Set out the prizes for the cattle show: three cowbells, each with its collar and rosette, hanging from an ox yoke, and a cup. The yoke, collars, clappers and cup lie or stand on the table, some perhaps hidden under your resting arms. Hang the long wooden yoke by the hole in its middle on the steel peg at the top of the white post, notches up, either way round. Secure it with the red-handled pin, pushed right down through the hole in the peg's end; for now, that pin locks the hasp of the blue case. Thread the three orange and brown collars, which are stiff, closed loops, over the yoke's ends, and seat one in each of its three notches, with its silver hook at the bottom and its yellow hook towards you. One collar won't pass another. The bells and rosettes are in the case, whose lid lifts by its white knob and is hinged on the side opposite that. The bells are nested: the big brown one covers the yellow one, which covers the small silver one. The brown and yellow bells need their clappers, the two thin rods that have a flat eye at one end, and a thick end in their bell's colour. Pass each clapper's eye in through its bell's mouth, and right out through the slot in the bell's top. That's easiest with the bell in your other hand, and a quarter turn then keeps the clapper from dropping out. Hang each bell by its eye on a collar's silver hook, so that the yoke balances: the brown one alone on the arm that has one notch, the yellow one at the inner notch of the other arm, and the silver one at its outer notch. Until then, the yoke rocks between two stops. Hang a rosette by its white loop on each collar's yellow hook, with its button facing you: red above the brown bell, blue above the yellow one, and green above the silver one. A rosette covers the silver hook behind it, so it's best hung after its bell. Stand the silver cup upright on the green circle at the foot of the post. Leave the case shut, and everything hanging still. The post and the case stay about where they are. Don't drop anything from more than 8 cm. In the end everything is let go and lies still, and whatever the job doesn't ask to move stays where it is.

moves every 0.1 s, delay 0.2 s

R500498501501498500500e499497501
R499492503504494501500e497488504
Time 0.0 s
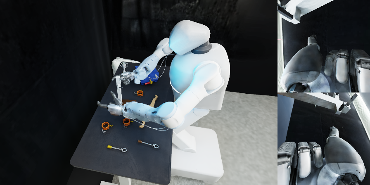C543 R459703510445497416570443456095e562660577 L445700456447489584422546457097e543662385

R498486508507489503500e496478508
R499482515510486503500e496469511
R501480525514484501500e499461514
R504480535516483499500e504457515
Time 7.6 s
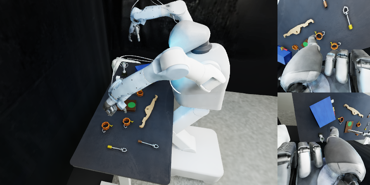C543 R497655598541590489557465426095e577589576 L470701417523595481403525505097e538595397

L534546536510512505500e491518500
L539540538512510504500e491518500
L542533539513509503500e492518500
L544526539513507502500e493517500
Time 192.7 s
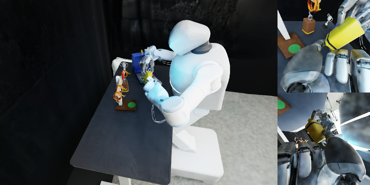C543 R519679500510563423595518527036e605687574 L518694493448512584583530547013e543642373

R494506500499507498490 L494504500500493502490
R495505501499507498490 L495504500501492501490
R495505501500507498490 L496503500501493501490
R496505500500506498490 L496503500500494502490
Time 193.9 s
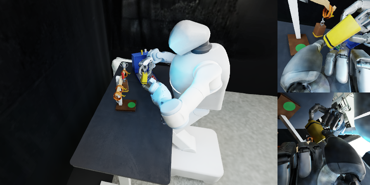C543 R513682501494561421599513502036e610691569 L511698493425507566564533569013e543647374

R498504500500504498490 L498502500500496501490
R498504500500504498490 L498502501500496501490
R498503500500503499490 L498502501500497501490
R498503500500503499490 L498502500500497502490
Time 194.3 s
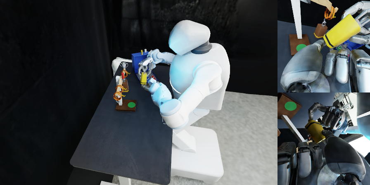C543 R512683501491561421599511497036e611692568 L510699493422506562560533573013e543648375

R498504500500503498490 L498502500500497502490
R497504500500503498490 L498502501500497501490
R498503500 L498502501500497501490
R500502500 L500501501499499501526
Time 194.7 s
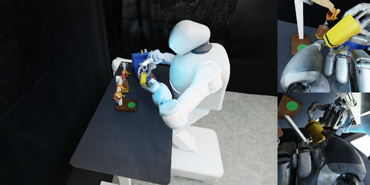C543 R510684501488560421599510493036e612692566 L509699493419504558556533576013e543650376

R501502500 L501500500499501500526
L501501500499501500517
L499503498
L499503498
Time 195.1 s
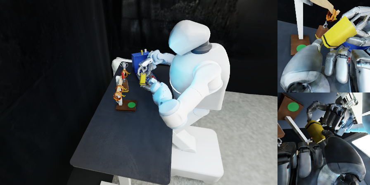C543 R510684501488561421599509492036e612693566 L509698493418504558556533576033e543650377

L500502499
L501502499
hold
hold
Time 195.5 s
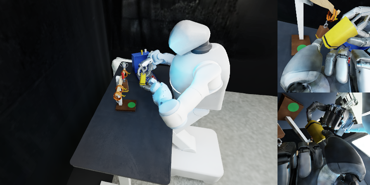C543 R511685501488561421599509492036e612693566 L509699493418504558555534576033e543650377

hold
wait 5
L510517487501500496500e511506490
L532547462502500489500e532512473
L540553456501500487500e537510471
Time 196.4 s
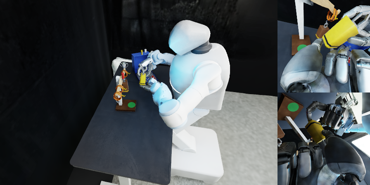C543 R511684501488561421599509492036e612693566 L511702491419505558556532576033e545651374

L521525478500500493500e518504486
L504504495
hold
hold
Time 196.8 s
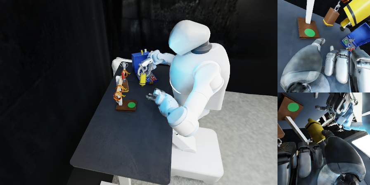C543 R511684501488561421599509492036e612693566 L521715480420514558560525576033e554654368

hold
L498499502501499501500e500503501
L492497504504496505500e502510503
L484495505508493509500e505519505
L481493505511490513500e510526507
L480490502514487516500e515532509
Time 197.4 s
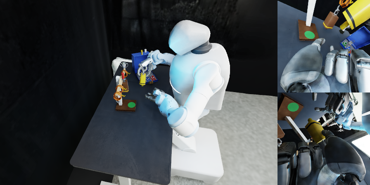C543 R511684501488561421599509492036e612693566 L517713481416504554553524581033e556659369

L482490496515485517500e521535510
L487491488515483518500e527536510
L494492481514483518500e532534510
L501495476512483517500e535530510
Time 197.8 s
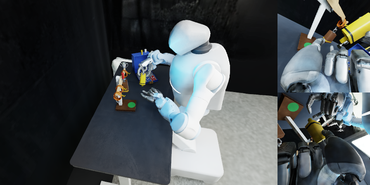C543 R511684501488561421599509492036e612693566 L508708479410470531527516595033e564672373

L507499473510484515500e535525509
L512502475507487512500e531518507
L512503479504490509500e525512505
L508502488502495505500e515507503
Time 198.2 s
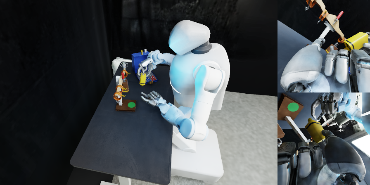C543 R511684501488561421599509492036e612693566 L510707468416446504502504600033e576682376

L503501496e506502501
hold
hold
hold
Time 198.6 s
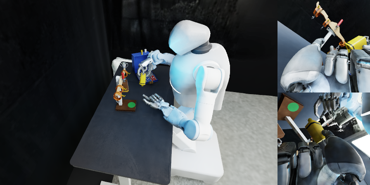C543 R511684501488561421599509492036e612693566 L512707465418443499497502600033e582685377

hold
R498500497e499501499
R495501489e492501499
R491502479501499500490e483501500
R489504469502498501490e474500500
R488506464503497501490e469498501
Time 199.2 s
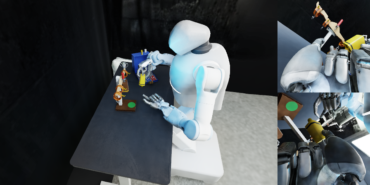C543 R508685496489561421599509493036e607693566 L512707465418443499497502600033e582685377

R489508462505497500490e465496501
R491510463506497500490e465494501
R493512466507497501490e466492501
R494513471508498501490e469491501
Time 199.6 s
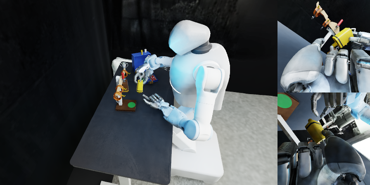C543 R504689479492566425600510498035e594691566 L512707465418443499497502600033e582685377

R496513478508499501490e474490501
R497511485506499501490e481492501
R498508492504499501490e489495500
R499502497e496498500
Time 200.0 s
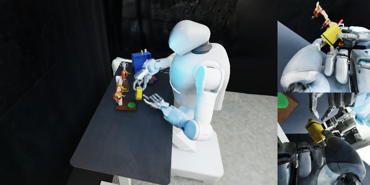C543 R502694469493574433599511502035e584688567 L512707465418443499497502600033e582685377

R499500500
hold
hold
hold
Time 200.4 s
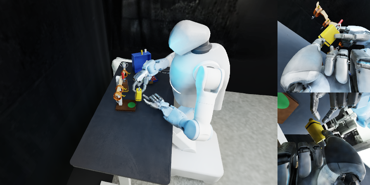C543 R502695469493575434599511502035e582687567 L512707465418443499497502600033e582685377

L500500500500500500540
L500500500500500500540
L500500500500500500523
L500500500500500500508
hold
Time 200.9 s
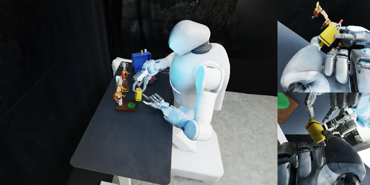C543 R502695469493575434599511502035e581687567 L512707465418443499497502600074e582685377

hold
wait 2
L495497499
L490494499499499500500
L488492499
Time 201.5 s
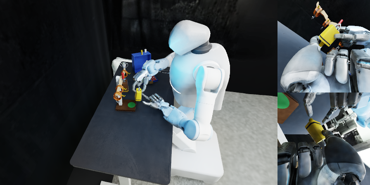C543 R502695469493575434599511502035e581687567 L511707465418443499497502600077e581684377

L488492499498499501500
L488493498e501501501
L492496499499499500500e504502501
L496498500
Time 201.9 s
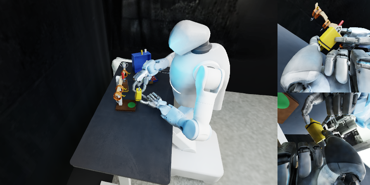C543 R502695469493575434599511502035e581687567 L506703464419442499495504600077e580684376

L495496500
L494496500
L494497499
L496498499500500500460
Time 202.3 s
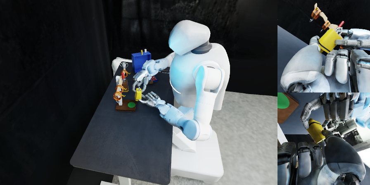C543 R502695469493575434599511502035e581687567 L504702464419442499495505600077e580684377

L499499500500500500460
L500500500500500500460
L500500500500500500460
L500500500500500500460
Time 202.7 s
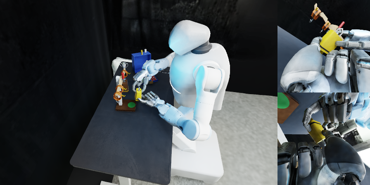C543 R502695469493575434599511502035e581687567 L503701464419442498495505600059e580684376

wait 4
R500500500500500500526
R500500500500500500526
R500500500500500500519
hold
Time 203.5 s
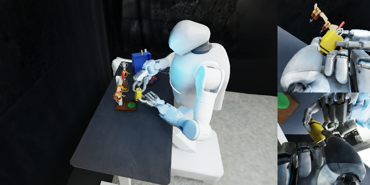C543 R502695469493575434599511502053e581687567 L503701464419442498495505600059e580684376

hold
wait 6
R500491499501499503500e499500499
R500470497503495512500e497500497
R501450497505492522500e494500496
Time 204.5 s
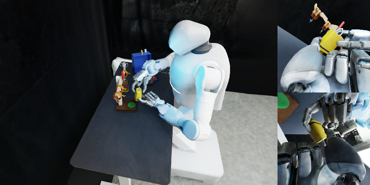C543 R502694469492575434599513503055e581687566 L503701464419442498495505600059e580684376

R502443500507493525500e493500495
R503449503508495522500e493500495
R503467503505497514500e495500496
R501488501502499505500e498500499
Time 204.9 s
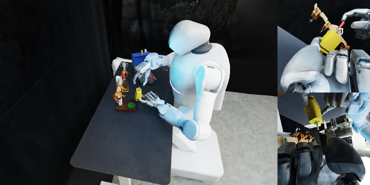C543 R502671469473576441588544516055e579687565 L503701464419442498495505600059e580684376

hold
hold
hold
hold
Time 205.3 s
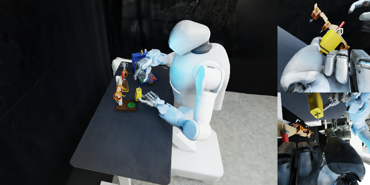C543 R503668469470576442586548518055e578687564 L503701464419442498495505600059e578685378

L491502498501497499490e496502504
L470508492502488497490e485507515
L451513486504479496490e473510527
L446512485505476495490e468509533
L453507489505479495490e470505531
L470503494503487498490e479502521
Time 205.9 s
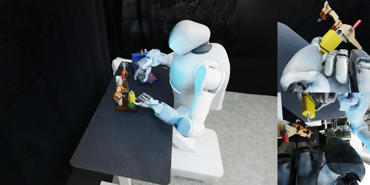C543 R503668469470576442586548518055e578687564 L485707458419448473468502595059e572687385

L489500499501495500490e492500509
hold
hold
hold
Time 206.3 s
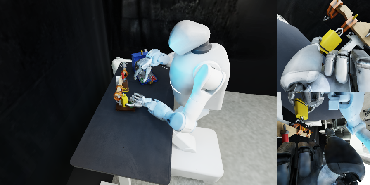C543 R503668469470576442586548518055e578687564 L478707457422450463457500590059e565688392

hold
hold
R498502497500499501500e497498501
R492507489501498506500e490491505
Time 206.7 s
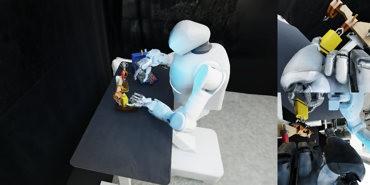C543 R503668469470576442586548518055e577686565 L478707457422450463457500590059e565688392

R486513484502497511500e483483509
R484519484504496513500e480478512
R484522489505496514500e481476512
R486520496505497512500e485479510
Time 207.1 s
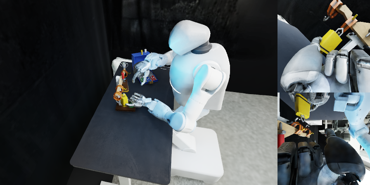C543 R498674463462573443578559523055e572681568 L478707457422450463457500590059e565688392

R491514500503498507500e491486506
R496506500501499503500e497494503
hold
hold
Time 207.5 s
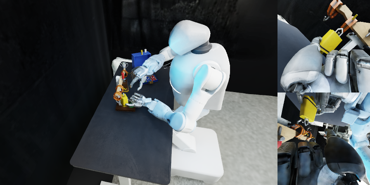C543 R494680462455571445570566529055e568675571 L478707457422450463457500590059e565688392

hold
hold
hold
hold
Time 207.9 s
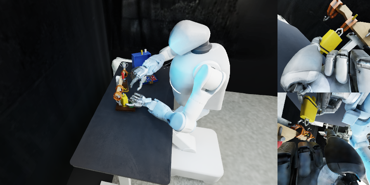C543 R494680462455571445569566529055e567674571 L478707457422450463457500590059e565688392

hold
hold
hold
hold
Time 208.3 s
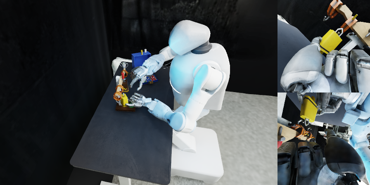C543 R494680462455571445569566528055e567674571 L478707457422450463457500590059e565688392

hold
hold
hold
hold
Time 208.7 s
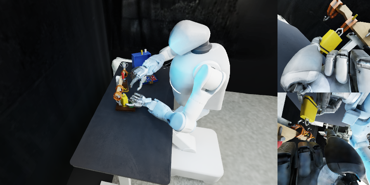C543 R494680462455571445569566529055e567674571 L478707457422450463457500590059e565688392

hold
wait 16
L500500499500505500490
L500500499500509500490
L500501497500510499490
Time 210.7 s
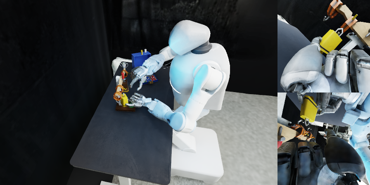C543 R494680462455571445569566529055e567674571 L478707457421450465460499592059e566687391

L500501497500510499490e510498487
L496501498500505500490e508502497
L494502500
L496500501
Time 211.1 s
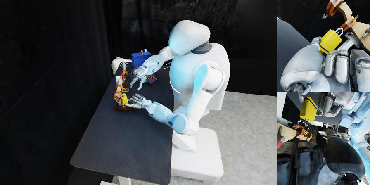C543 R494680462455571445569566529055e567674571 L477707456417451475472500596059e567686387

L496500501
L494500501
L494500501
L495500501
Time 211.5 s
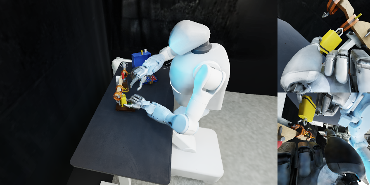C543 R494680462455571445569566529055e567674571 L475707457417451475472500596059e567686388

L495500501
L495500500e503503504
L496500500e503504504
L499502501
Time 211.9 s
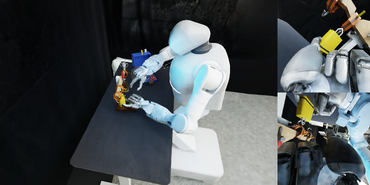C543 R494680462455571445569566529055e567674571 L472707457417451475472499596059e566687389

L498502501
L497502500
L497502500
L498503500
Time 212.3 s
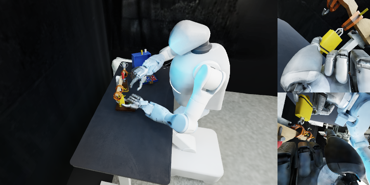C543 R494680462455571445569566529055e567674571 L472708457417451475472500596059e567688390

L498502500
L499502500
L500503500
L501504500
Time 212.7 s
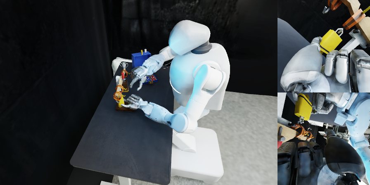C543 R494680462455571445569566529055e567674571 L471709457417451475472500596059e566688391

L501503499
L500502500
L500502501
hold
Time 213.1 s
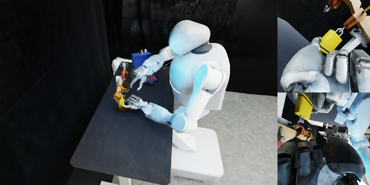C543 R494680462455571445569566529055e567674571 L471710457417451475472500596059e567688391

hold
hold
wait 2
L500500500500500500519
L500500500500500500519
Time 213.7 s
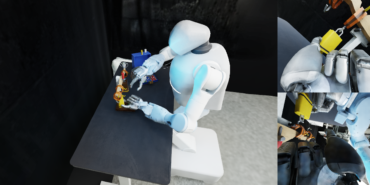C543 R494680462455571445569566529055e567674571 L471710457417451475472499596059e567688391

L500501500500500500516
hold
hold
hold
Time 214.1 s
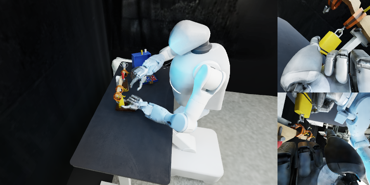C543 R494680462455571445569566529055e567674571 L471710457417451475472499596071e567688392

hold
hold
hold
hold
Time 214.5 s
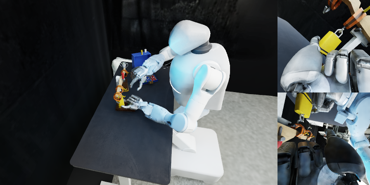C543 R494680462455571445569566529055e567674571 L471710457417451475472499596071e567689391

hold
L508499502e505501497
L528495505500503501500e517502490
L548489506500505503500e529502482
L557485504501505504500e535500479
L551482502501504503500e532498481
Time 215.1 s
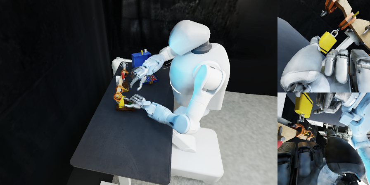C543 R494680462455571445569566529055e567674571 L483707459417449478476498597071e573689388

L533487499500502502500e521497487
L513495499e508499495
L502499499
hold
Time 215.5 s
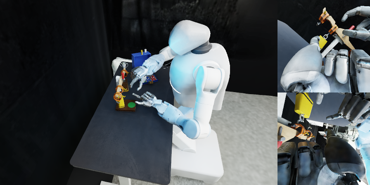C543 R494680462455571445569566529055e567674571 L498702460418446481480496598071e582688382

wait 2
L500499500501500500500e504502501
L502499499503499498500e513505504
L505499496505499496500e525507506
L507500490506499495500e537507507
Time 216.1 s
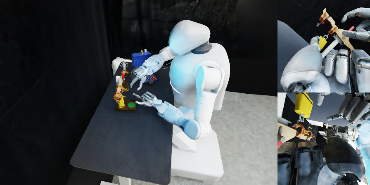C543 R494680462455571445569566529055e567674571 L498702459418447479479495598071e587689383

L508502482506497494500e544506509
L509504474506496494500e548503510
L510505469504495494500e548499510
L510507468502495495500e542495509
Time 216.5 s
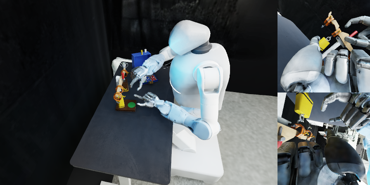C543 R494680462455571445569566529055e567674571 L500702452415456472475488596071e602691385

L509507472501496496500e533494507
L507505482500498497500e521495504
L503502493e509498502
hold
